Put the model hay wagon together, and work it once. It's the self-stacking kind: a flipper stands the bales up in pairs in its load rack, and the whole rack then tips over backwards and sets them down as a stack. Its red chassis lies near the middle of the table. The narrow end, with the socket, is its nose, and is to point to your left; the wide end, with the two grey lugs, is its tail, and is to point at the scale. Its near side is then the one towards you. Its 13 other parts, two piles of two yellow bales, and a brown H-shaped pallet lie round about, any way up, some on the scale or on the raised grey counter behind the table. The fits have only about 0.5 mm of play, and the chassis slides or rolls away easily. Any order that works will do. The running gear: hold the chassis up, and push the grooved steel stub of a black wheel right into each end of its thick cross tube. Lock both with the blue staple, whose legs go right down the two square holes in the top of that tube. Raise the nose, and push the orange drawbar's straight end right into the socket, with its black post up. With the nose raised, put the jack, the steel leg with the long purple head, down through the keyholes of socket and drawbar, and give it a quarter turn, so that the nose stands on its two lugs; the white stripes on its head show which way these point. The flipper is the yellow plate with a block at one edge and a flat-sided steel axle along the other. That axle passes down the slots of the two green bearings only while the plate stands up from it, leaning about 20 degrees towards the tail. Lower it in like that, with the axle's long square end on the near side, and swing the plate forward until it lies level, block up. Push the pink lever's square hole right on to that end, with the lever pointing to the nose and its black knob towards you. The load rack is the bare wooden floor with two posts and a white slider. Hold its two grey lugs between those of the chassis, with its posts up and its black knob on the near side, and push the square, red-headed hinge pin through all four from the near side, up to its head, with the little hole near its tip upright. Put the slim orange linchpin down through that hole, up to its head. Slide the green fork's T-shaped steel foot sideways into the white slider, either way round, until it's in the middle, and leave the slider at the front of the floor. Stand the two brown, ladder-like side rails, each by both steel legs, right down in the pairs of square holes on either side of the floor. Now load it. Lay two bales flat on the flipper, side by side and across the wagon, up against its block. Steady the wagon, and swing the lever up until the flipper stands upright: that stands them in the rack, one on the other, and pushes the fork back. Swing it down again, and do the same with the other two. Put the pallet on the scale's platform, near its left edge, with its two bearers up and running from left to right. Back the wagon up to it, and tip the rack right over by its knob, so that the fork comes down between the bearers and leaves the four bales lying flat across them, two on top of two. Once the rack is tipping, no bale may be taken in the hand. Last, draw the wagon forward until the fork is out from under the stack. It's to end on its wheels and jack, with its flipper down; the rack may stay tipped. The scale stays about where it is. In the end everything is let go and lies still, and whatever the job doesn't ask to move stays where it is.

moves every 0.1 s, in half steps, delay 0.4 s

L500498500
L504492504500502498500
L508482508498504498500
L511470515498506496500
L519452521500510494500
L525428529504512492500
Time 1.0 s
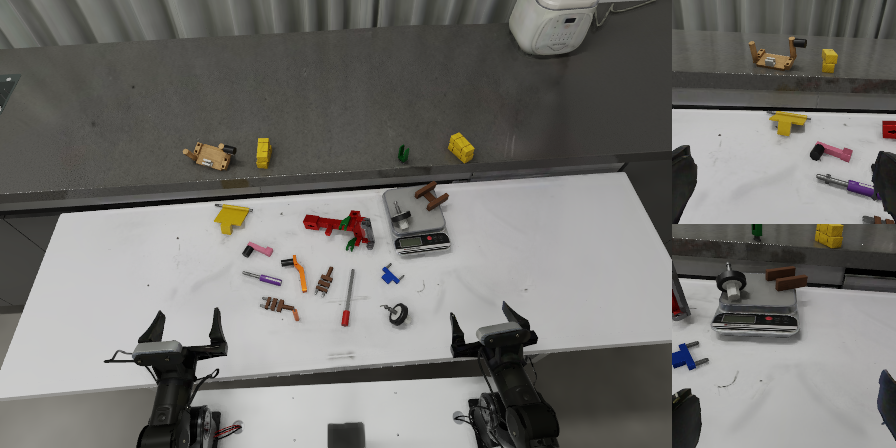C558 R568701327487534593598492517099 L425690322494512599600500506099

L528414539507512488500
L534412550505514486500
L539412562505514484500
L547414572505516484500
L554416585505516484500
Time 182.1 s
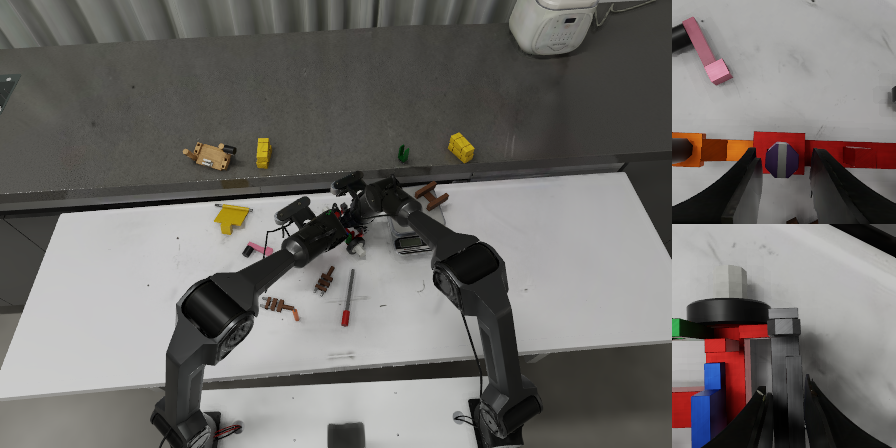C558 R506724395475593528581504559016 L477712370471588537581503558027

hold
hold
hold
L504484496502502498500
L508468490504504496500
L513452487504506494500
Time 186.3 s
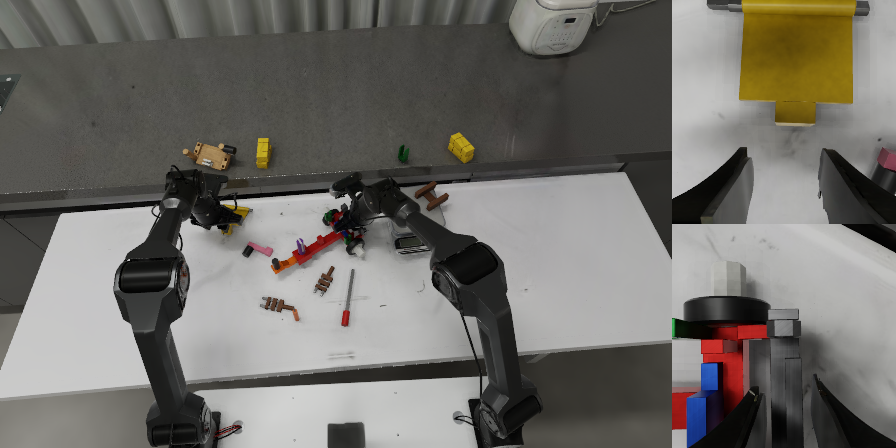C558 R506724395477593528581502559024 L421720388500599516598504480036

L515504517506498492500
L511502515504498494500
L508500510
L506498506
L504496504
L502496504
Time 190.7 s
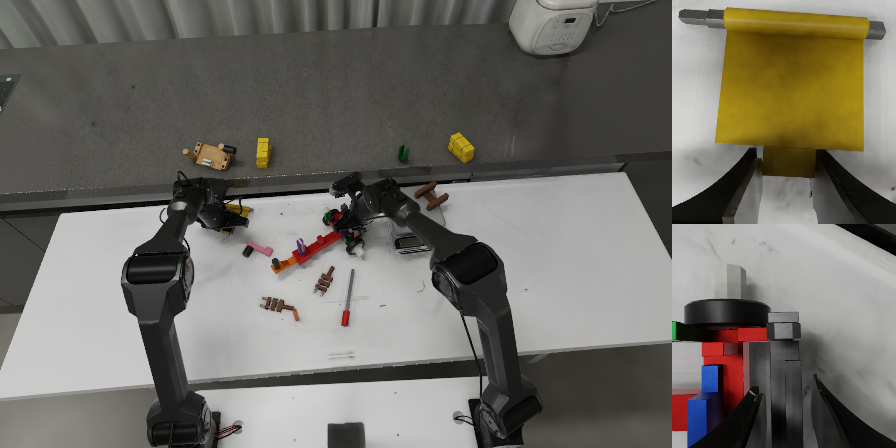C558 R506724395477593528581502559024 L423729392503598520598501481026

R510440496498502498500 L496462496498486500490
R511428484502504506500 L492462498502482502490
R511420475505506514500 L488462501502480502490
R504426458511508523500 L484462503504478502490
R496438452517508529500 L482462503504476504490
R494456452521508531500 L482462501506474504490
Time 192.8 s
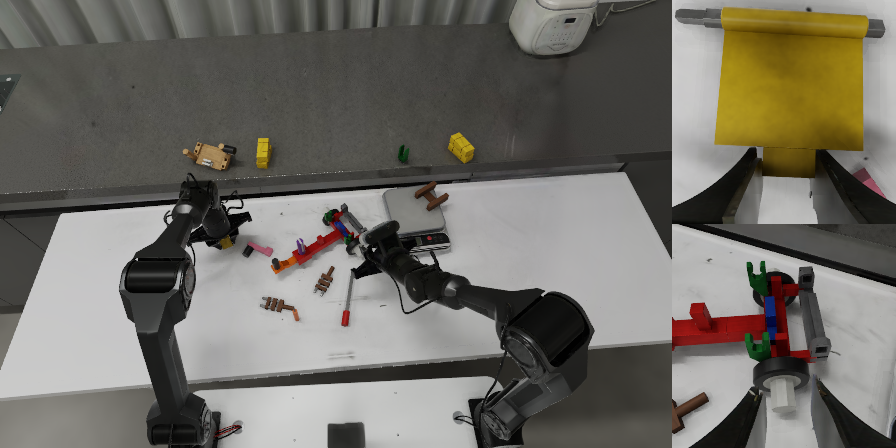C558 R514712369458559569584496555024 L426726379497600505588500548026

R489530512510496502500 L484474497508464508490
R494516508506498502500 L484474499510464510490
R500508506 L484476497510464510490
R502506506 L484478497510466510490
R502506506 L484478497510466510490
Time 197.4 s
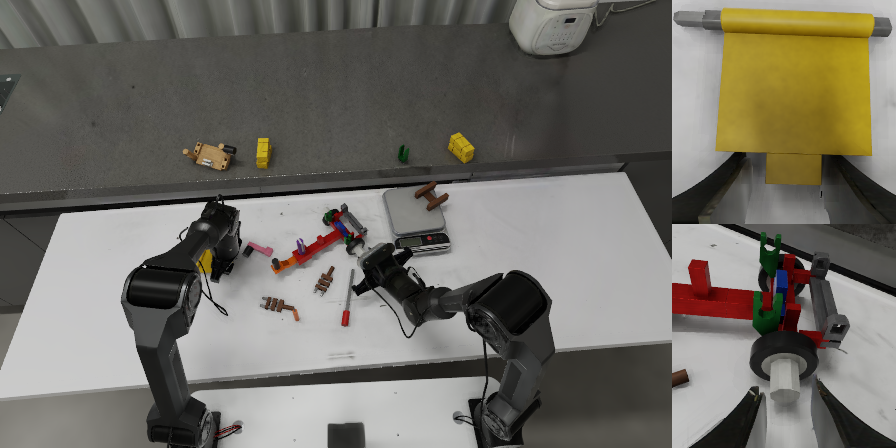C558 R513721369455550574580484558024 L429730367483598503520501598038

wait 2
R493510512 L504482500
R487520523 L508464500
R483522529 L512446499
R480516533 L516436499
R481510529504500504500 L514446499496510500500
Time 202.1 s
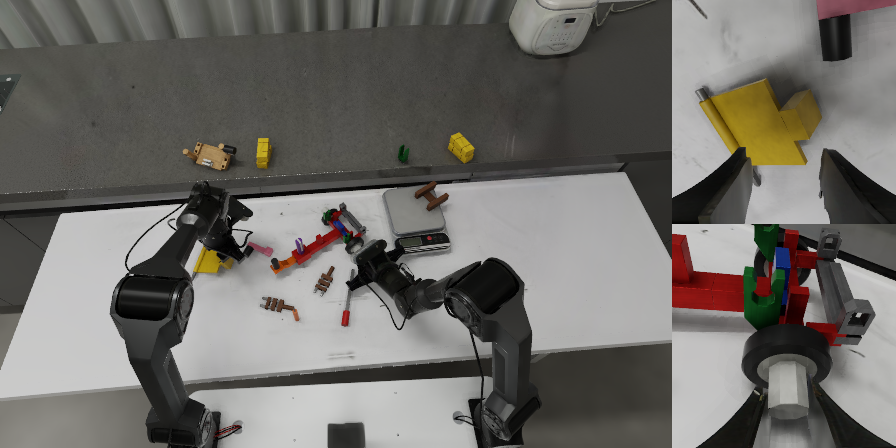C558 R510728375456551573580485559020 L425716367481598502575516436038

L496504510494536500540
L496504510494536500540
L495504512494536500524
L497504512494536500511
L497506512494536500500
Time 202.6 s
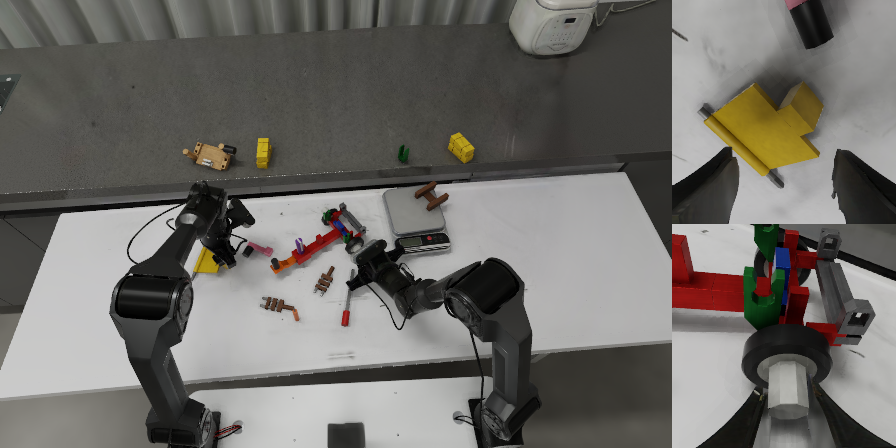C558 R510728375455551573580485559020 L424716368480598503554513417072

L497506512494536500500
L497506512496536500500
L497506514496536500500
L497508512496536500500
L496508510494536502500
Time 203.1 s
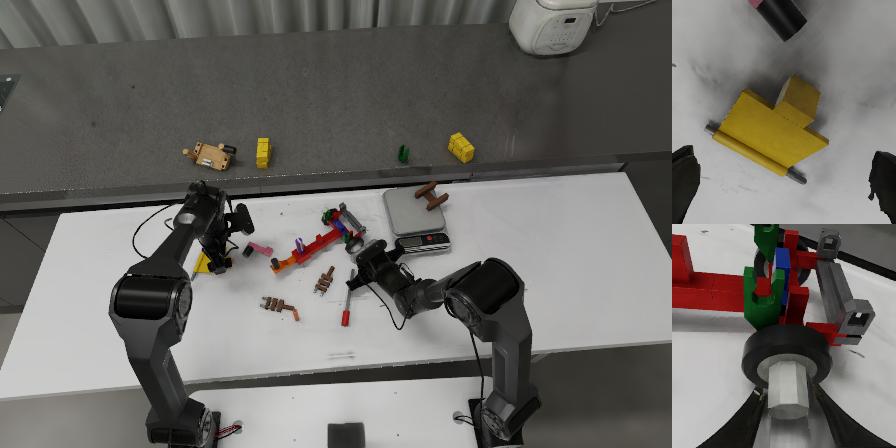C558 R510728375455551573580485559020 L423716368481598503529508405096

L496510508492536502500
L496512508492536502500
L496514508492538502500
L494518508494532500500
L494522506494526500500
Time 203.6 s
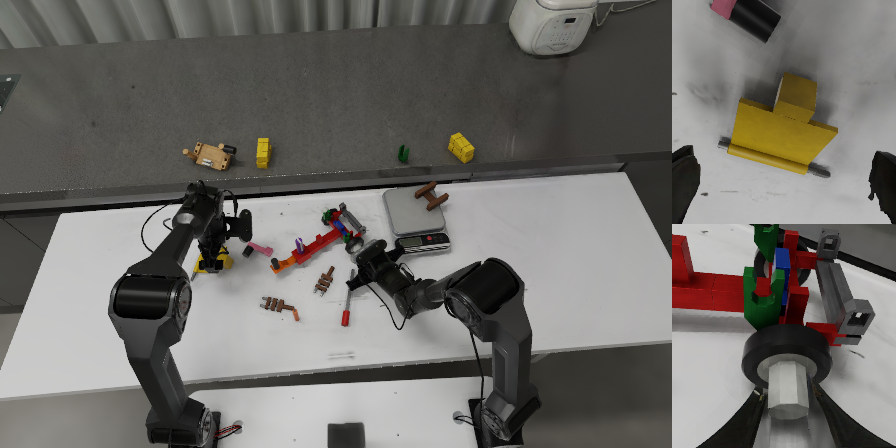C558 R509728375455551573580485559020 L422716369481598504506506400096

L496522502494518500500
L498520500494508500500
L498516500
L498514500
L500512500
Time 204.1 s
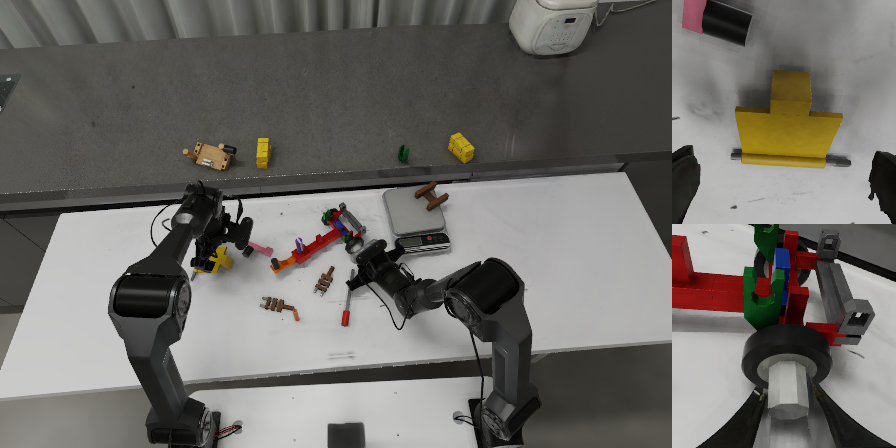C558 R509728375455551574580485559019 L421717370481598505481501402096

L500512502
L500510502
L500506502
hold
hold
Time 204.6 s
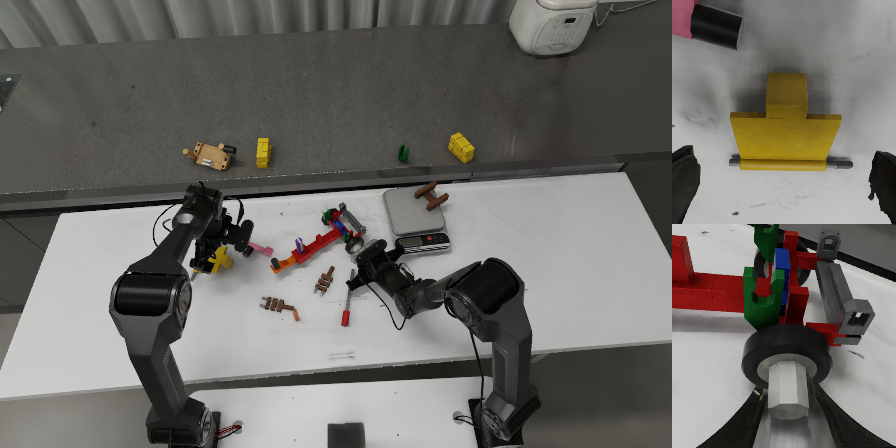C558 R509728375455551574580485559019 L421719370481598504479500402096

hold
L498514502
L498526502502496500500
L496530502
L496532496
L494528496
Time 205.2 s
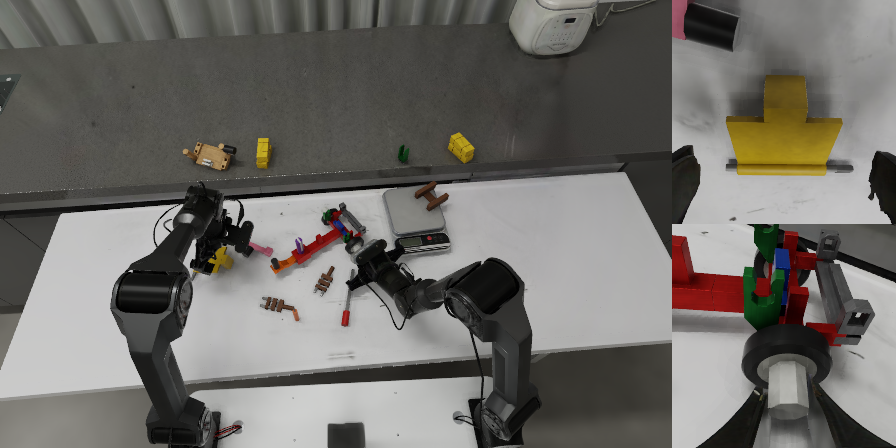C558 R509728375455551574580485559019 L421720370481598503480499402096

L494524496
L494518496
L496518496
L496518496
L496520496
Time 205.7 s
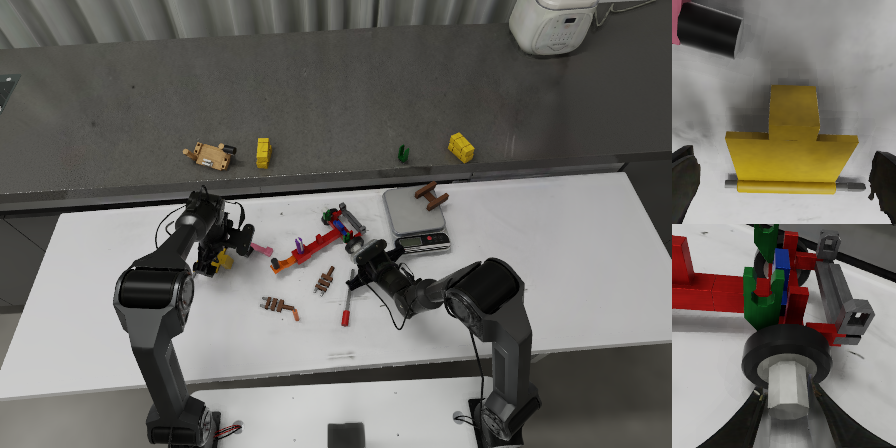C558 R509728375455551574580485559019 L421725371482598504481501402096

L496516494
L496510494
L496504494
L496502494
L496502494500496502460
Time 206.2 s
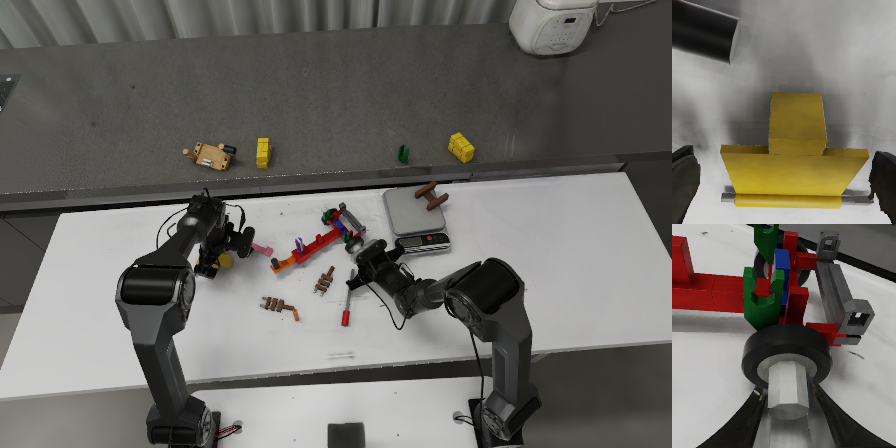C558 R509728375455551574580485559019 L420728371482598504481501402096

L498504494500496502460
L498502496500498500460
L500500496500500500460
L500500496500500500460
L500500496500500500460
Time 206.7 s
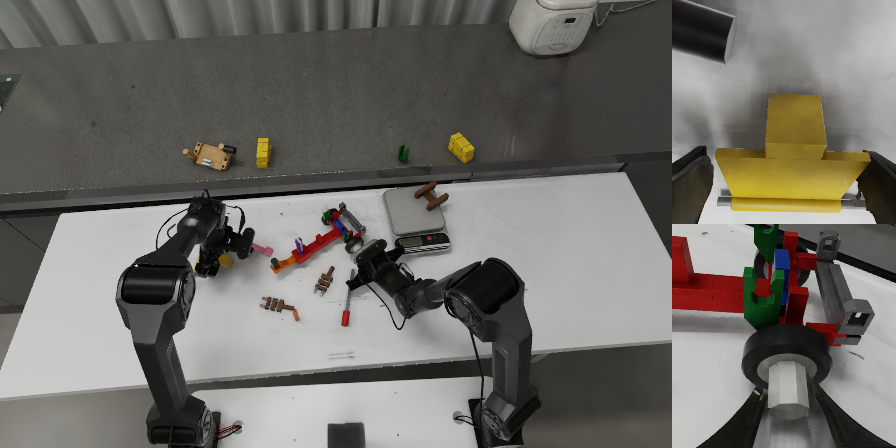C558 R509728375455551574580485559019 L420729371481598504481500402078

L500502498
L500500498
hold
hold
L502486498
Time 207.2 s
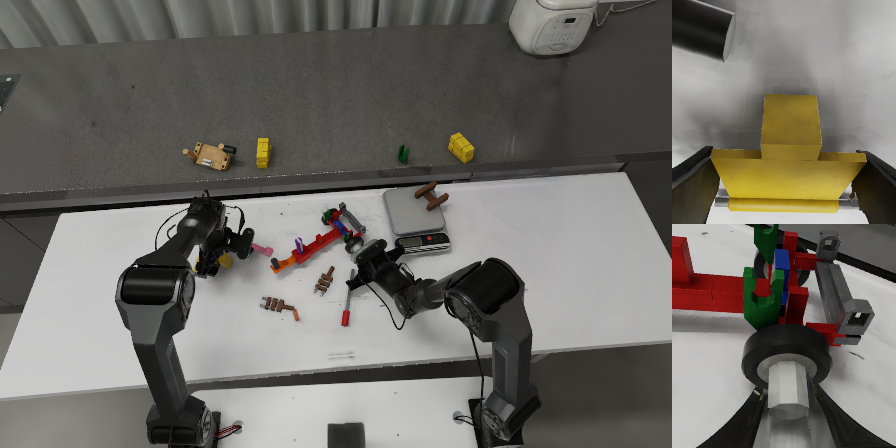C558 R509728375455551574580485559019 L420729370481598505482501402074

L506470498500498498490
L516450503504492494490
L528432509512488491490
L543414522523484485490
L555404531531480481490
L570398533533480478490
L578396536535478474490
L584398536535478470490
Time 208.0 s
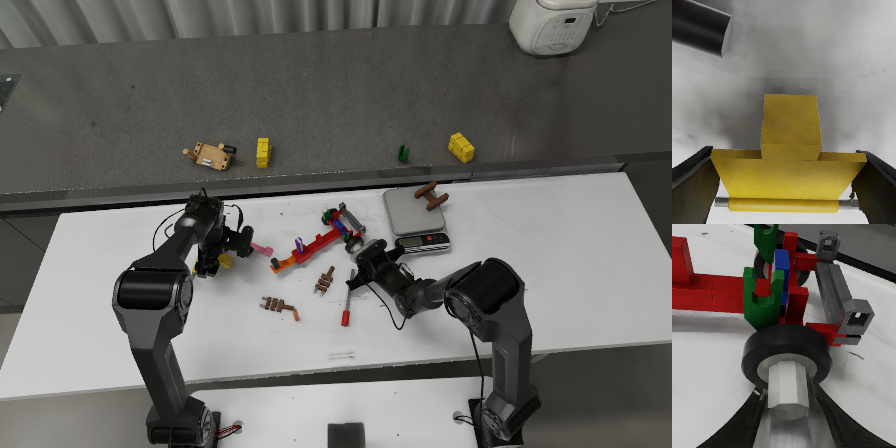C558 R509728375455551574580485559019 L421723369483598505488503401074

L588398536536478466490
L594400537534480462490
L598400539534482460490
L604404541534482458490
L610404545534482456490
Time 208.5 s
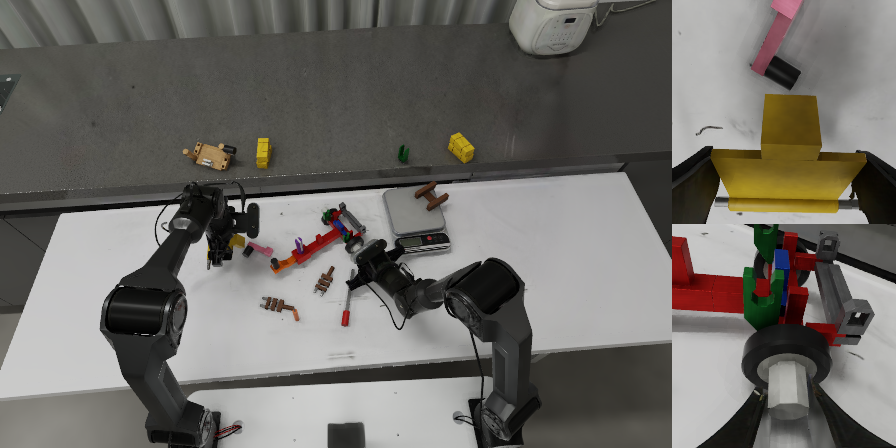C558 R509728375455551574580485559019 L434707373496598521506521402074

L610410545530482455490
L606416545526484455490
L590426542524488461490
L590430542522488461490
L598436545520488459490
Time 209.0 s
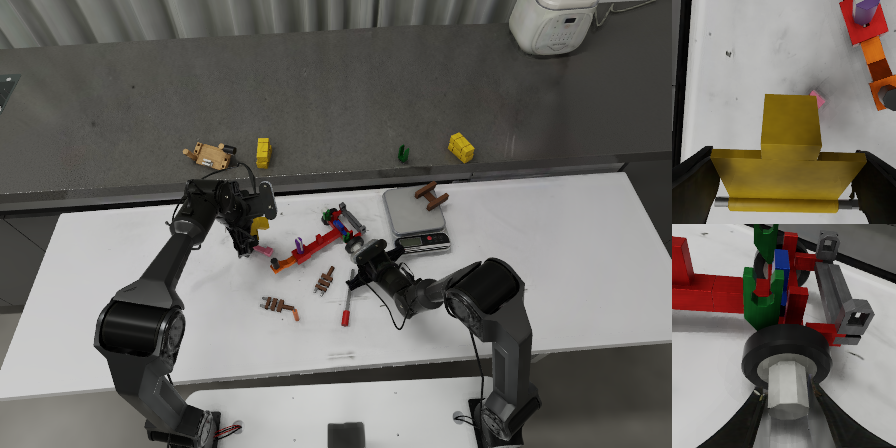C558 R509728375455551574580485559019 L451695376514593534525530408074

L594440545518488461490
L598454547514490461490
L604462549510488458490
L602464549510488458490
L602472547508488460490
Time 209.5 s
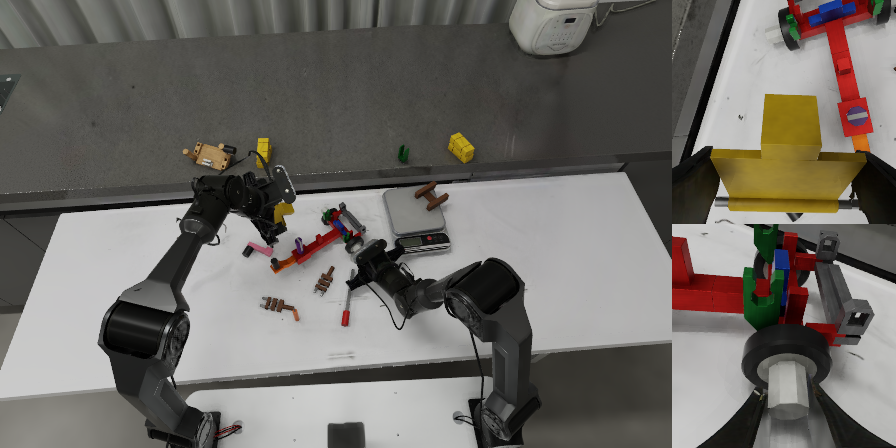C558 R509728375455551574580485559019 L466689379528587540538528412074

L602480547506488460490
L600482547504488462490
L576472540508490468490
L566470537509490472490
L560468535509490474490
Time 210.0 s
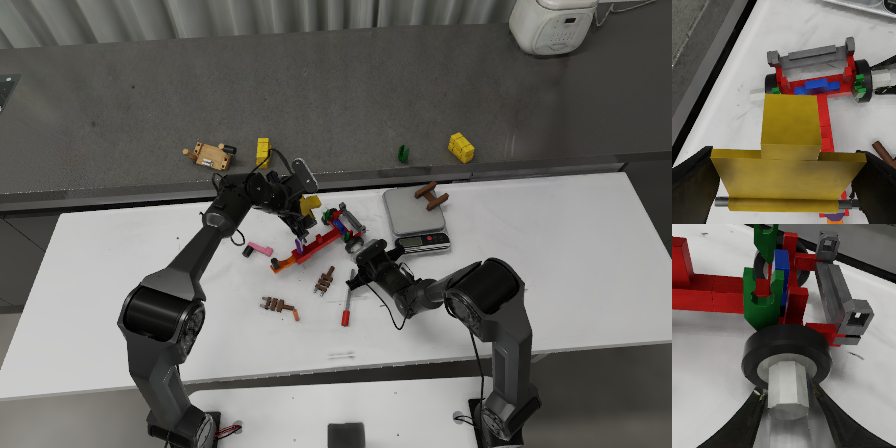C558 R509728375455551574580485559019 L482693383540583538548517414074

L558470535509490474490
L555468533509492474490
L551464530511492477490
L545456530513492479490
L541452528513492479490
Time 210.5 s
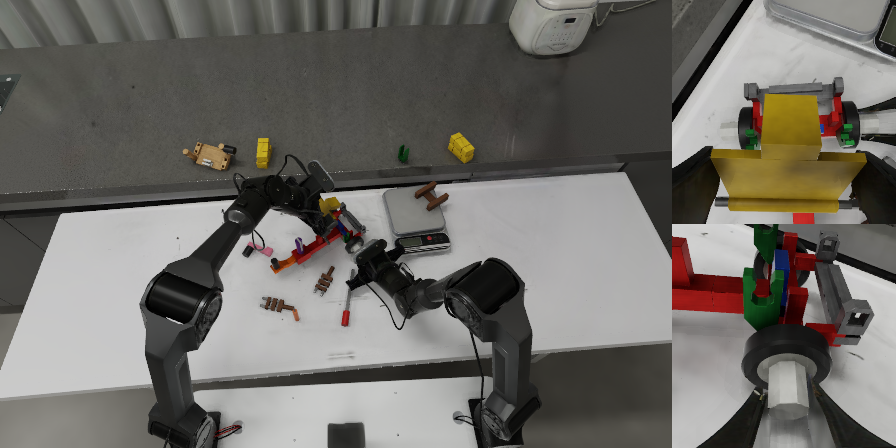C558 R509728375455551574580485559019 L491700386546582535552507415074

L539450528513492479490
L539452528513492479490
L539454528513492479490
L539454528513492479490
L533450526513492481490
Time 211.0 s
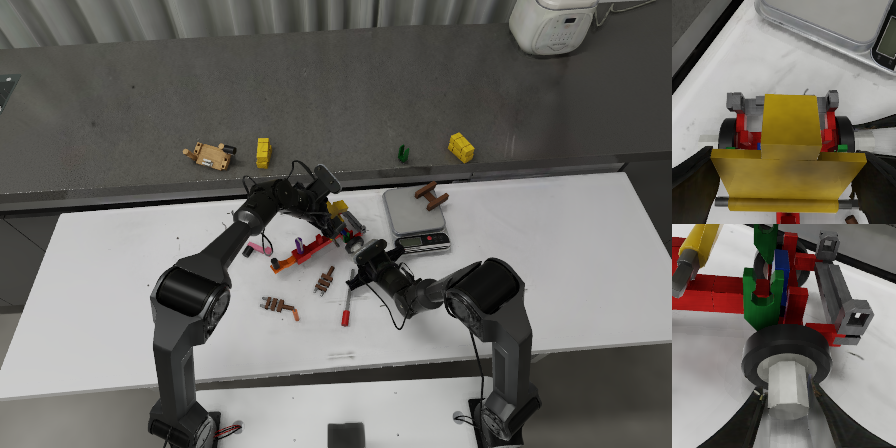C558 R509728375455551574580485559019 L495704386549581534554502416074

L529446523513494483490
L525444523515494485490
L525444523515494485490
L525444523515494485490
L525444523515496485490
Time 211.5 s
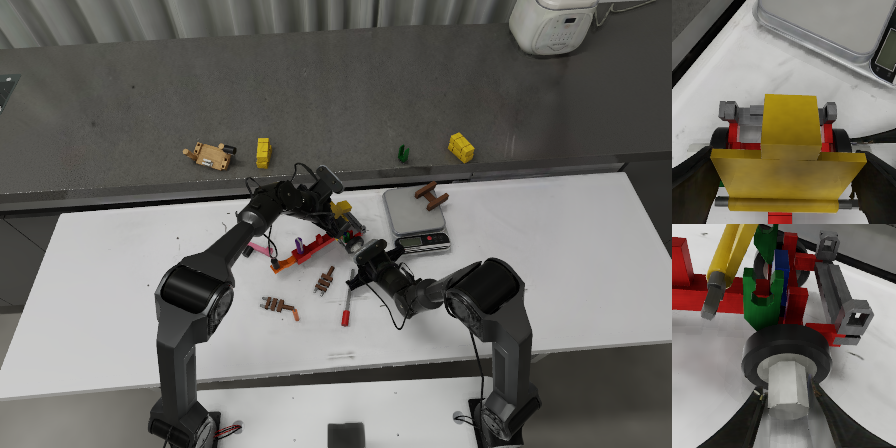C558 R509728375455551574580485559019 L497705387551579534556499417074

L521450519513496487490
R496500496 L517456517510498490490
R494500496 L511466513508498492490
R492500494 L508476506506498496490
R496500496 L498492498
R496500498 L494502496
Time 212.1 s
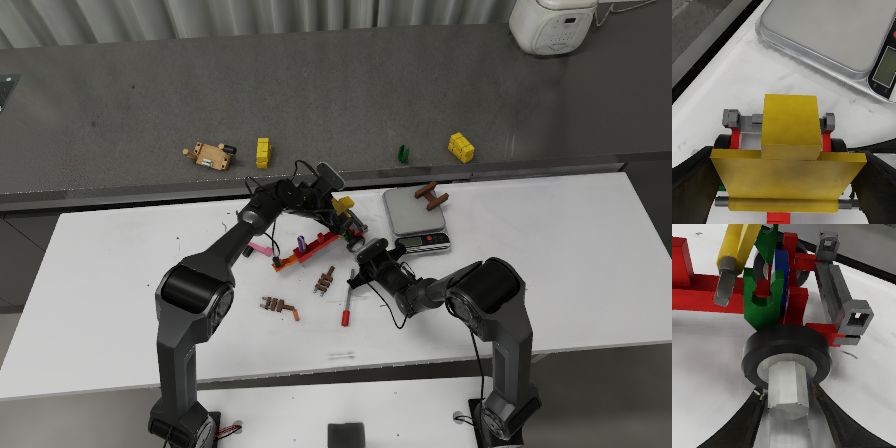C558 R511728376456551574581485557019 L499702389553576537558499418074

L494504496
L494506498
L494506496
L496506496
L496504498
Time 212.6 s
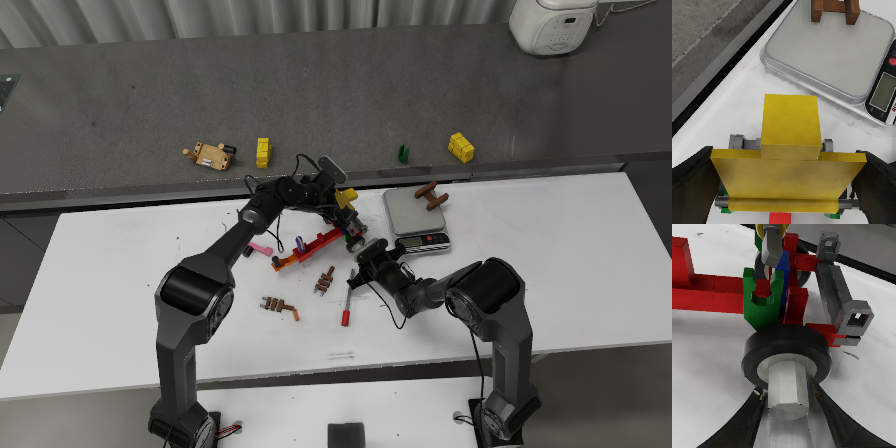C558 R510728376456551574580485558019 L501698391555573540559501419074

L496504498
L498504500
hold
hold
hold
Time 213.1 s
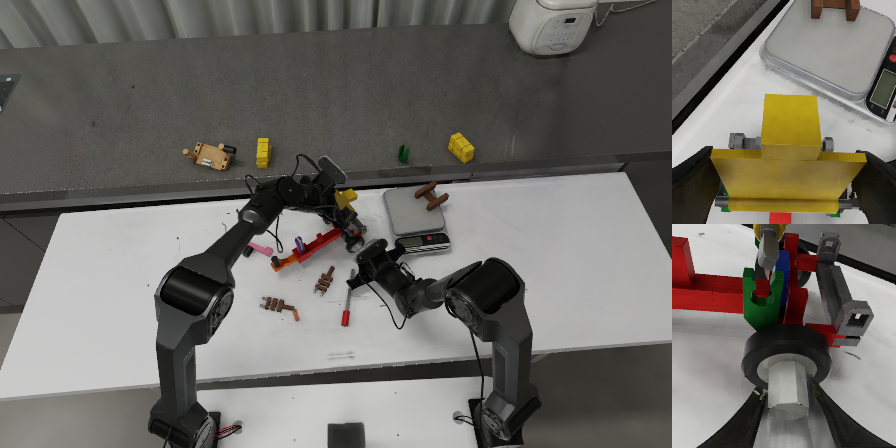C558 R510728376456551574580485558019 L501699390555574540558501419074

L496506502500502500490
L496512506498506500490
L498514504
L498516504
L502514506
L504512504
L504512504
L502510504
L502510504
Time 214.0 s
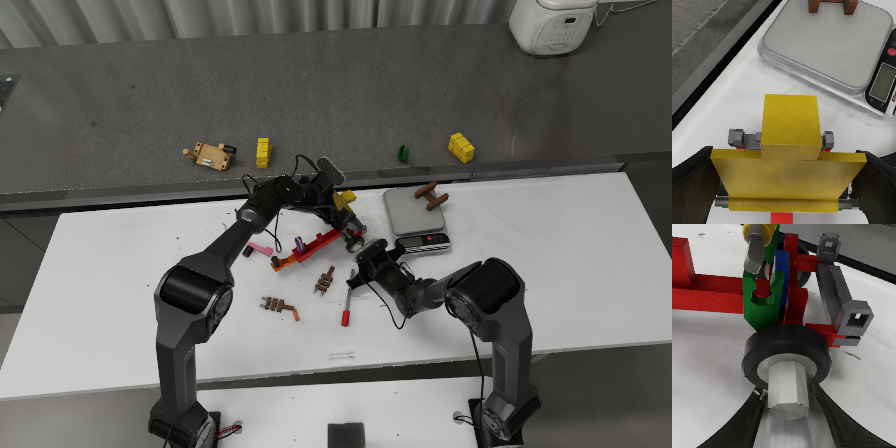C558 R510728376456551574580485558019 L500699390555574538556500417074

L502510504
L502510504
L502504504
hold
L500496502
L500496502
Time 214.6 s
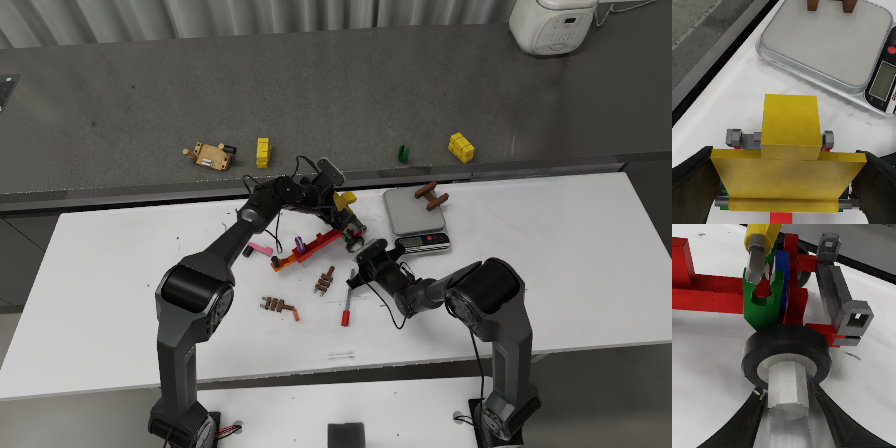C558 R510728376456551574580485558019 L500701390556574537556500417074

L500496502
hold
hold
hold
hold
L500500502
L500502502
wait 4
L502504500
L502506498
L502508498
L502508498
L504512496
L504516494
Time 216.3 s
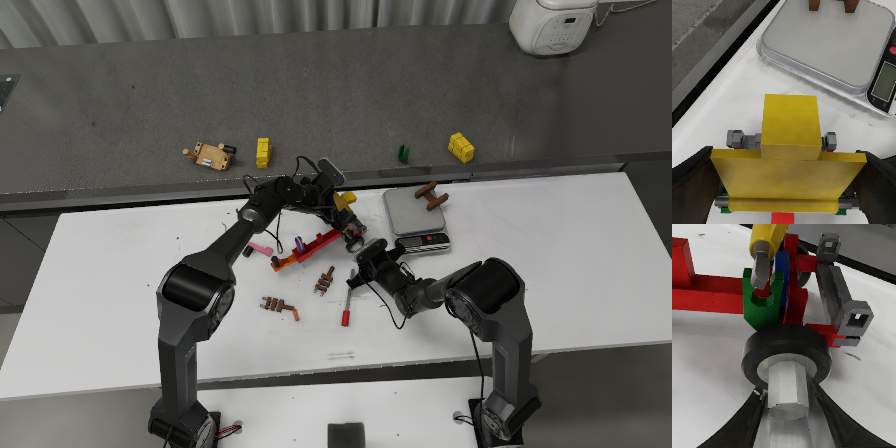C558 R510728376456551574580485558019 L500701391556574538556500417074

L502514494
L500512494
L500512492
L500512492
L500510494
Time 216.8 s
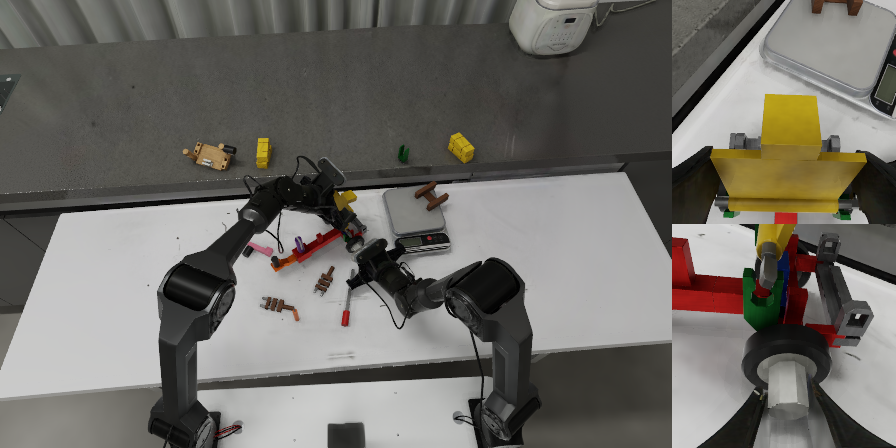C558 R510728376456551574580485558019 L501701392556573539556500417074

L502506496
L502504496
L502502498
hold
hold
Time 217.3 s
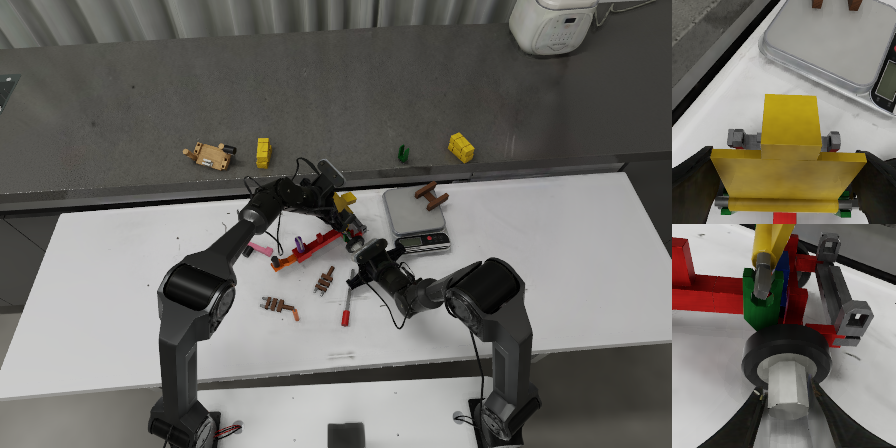C558 R510728376456551574580485558019 L500703391556574538557500417074

hold
L500506500
L498512500
L496514502
L496518504498500500490
L496520504
L496522504
L494522504
L494520504
L494520504
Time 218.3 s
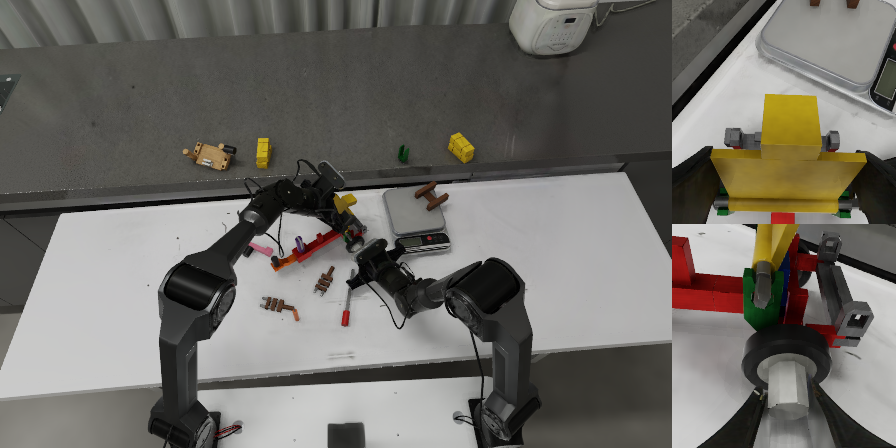C558 R510728376456551574580485558019 L501704391556573538556499417074

L494520504
L494520502
L494520502
L496518502
L496516502
L496516502
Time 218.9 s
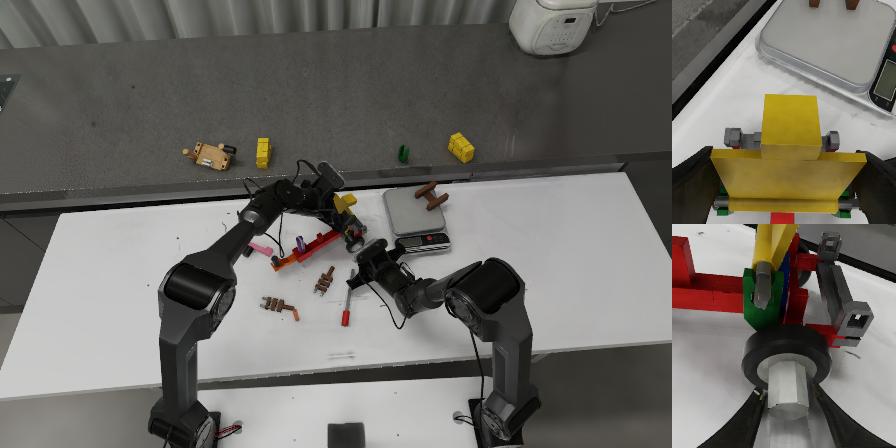C558 R510728376456551574580485558019 L501704391557573538556499417074

L496516502
L496514502
L496514502
L496516502
L496516502
L496514502
L496514502
L496514502
L498512500
L502512498498502504490
L502510498496502506490
L504506498496502506490
L504506496498504506490
L506504496498504506490
L504504494502504504490
L504504494506506504490
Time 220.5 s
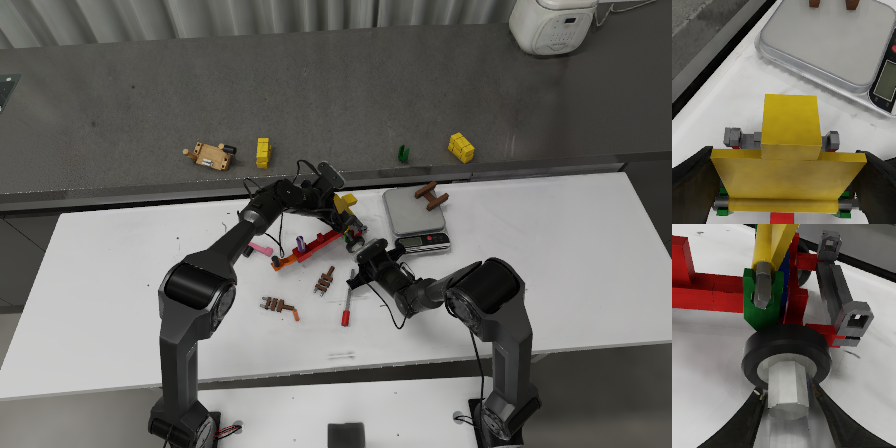C558 R510728376456551574580485558019 L501704391557573537556498417074

L500506496506506500490
L498508496506504496490
L498510498502504498490
L498512498496502500490
L500514498494502504490
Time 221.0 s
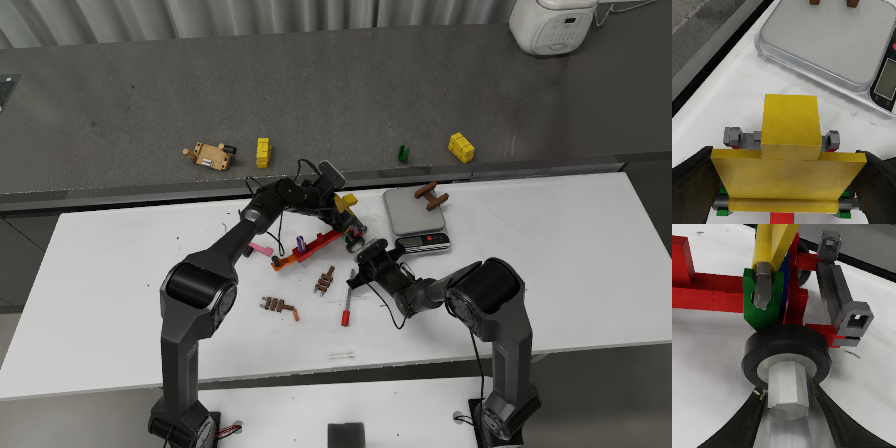C558 R510728376456551574580485558019 L501704391557574537556499417074

L504516496492500506490
L504518496496498508490
L504518496500496510490
L500520496500498506490
L498520498502500502490
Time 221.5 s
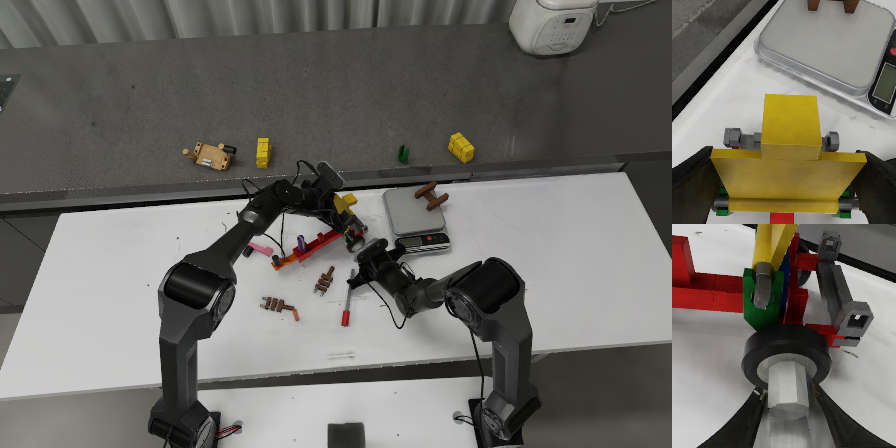C558 R510728376456551574580485558019 L501704391558572537556498417074

L496520498
L496520498
L498520498
L498520500
L498520498
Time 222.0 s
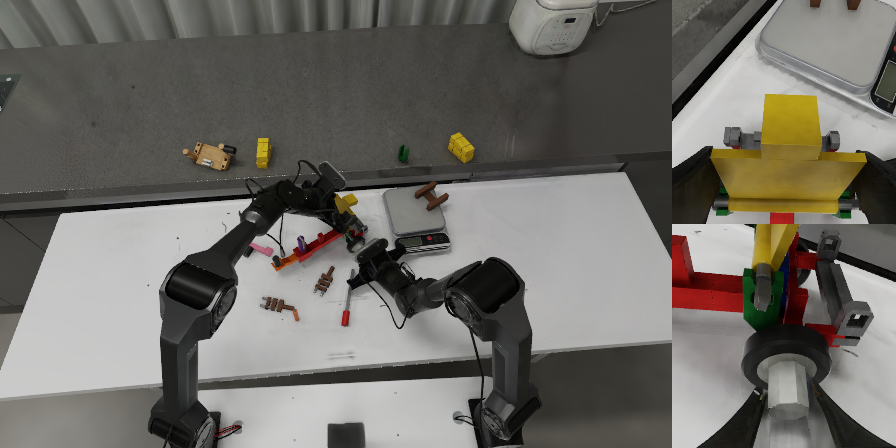C558 R510728376456551574581485557019 L501704391557573538556499417074

L498520498
L498520500
L498520498
L498520498
L498520500
L498520500
L498520498
L498520498
L500518498498502504490
L502516496496502506490
L504514496496504506490
L504512496496504506490
L506510496498504506490
L506508496498504506490
L508506496500504506490
L508504494502506506490
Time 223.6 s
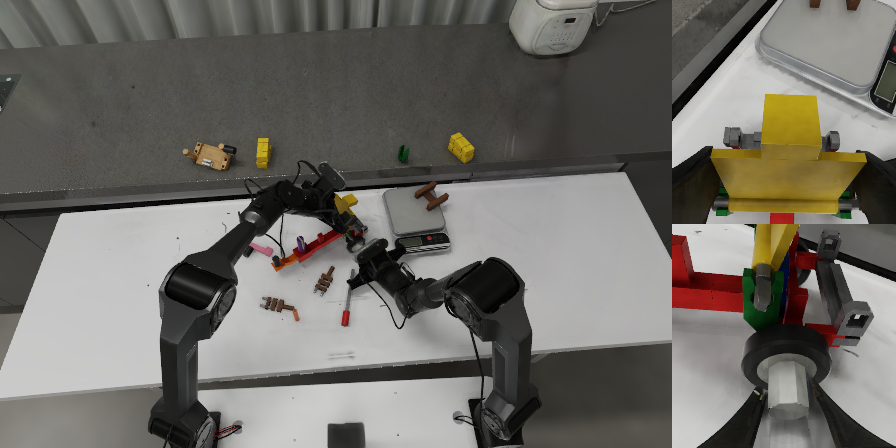C558 R510728376456551574580485557019 L501704391557573538556499417074

L504506496506506502490
L500508496508504498490
L500510498504504498490
L500514498498504496490
L504516498496502502490
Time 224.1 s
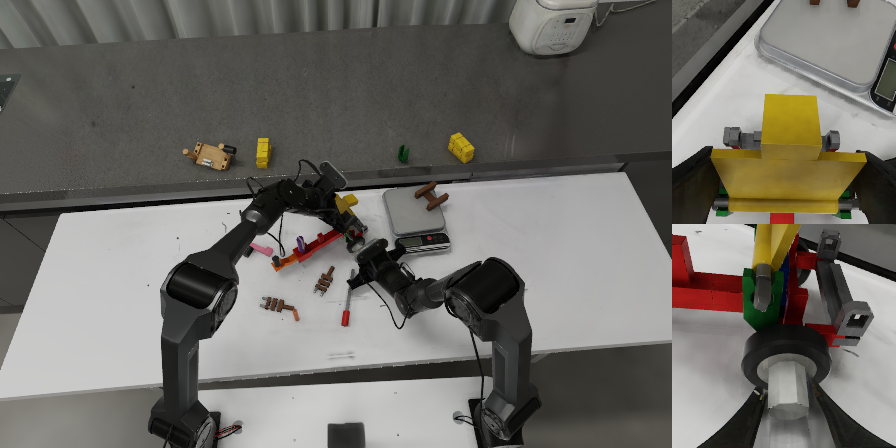C558 R510728376456551574581486557019 L501704391556574537556499417074

L506518498494500506490
L506520498496498508490
L506520498498496510490
L504522498500498506490
L502524500502500502490
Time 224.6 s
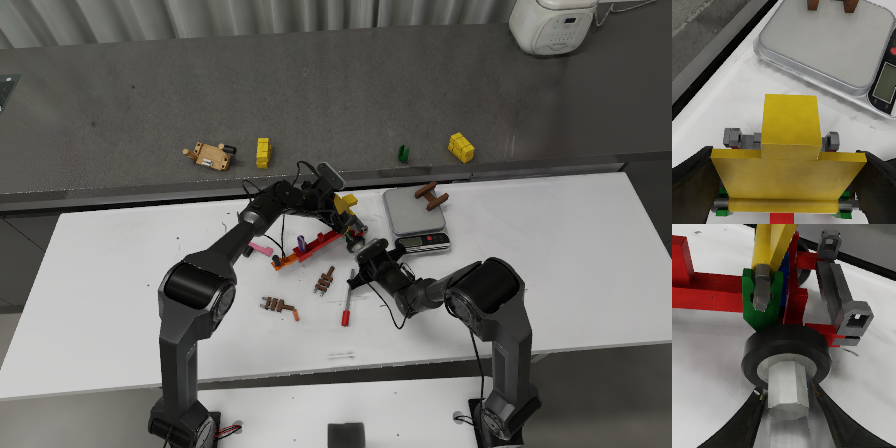C558 R510728376456551574581486557019 L501704391558572538556498417074

L500522500
L500522500
L500522500
L500522498
L500520500
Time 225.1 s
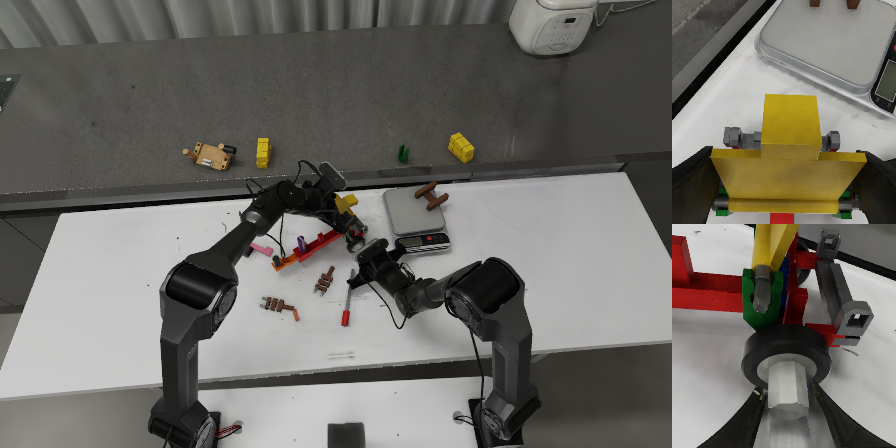C558 R510728376457551574581486557019 L501704391557573538556499417074

L500520500
L500520500
L500520500
L500520498
L500520498
L500522500
L500522500
L500520498
L502518498498502504490
L506516496
L506514496498502506490
L506514496496502506490
L506512496496504506490
L506510496498504506490
L506506496498504504490
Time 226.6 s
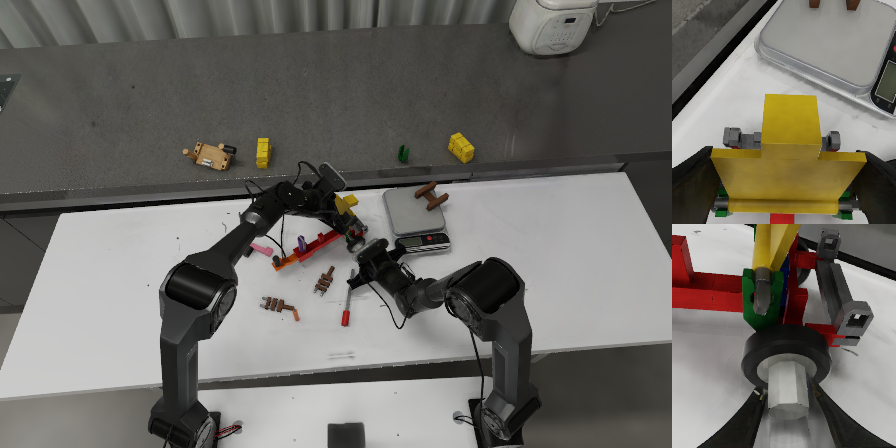C558 R510728376457551574581486557019 L501705391557573538556499417074

L506504496500504504490
L504506496504504502490
L502508496508504502490
L500512496506504498490
L500514498502504496490
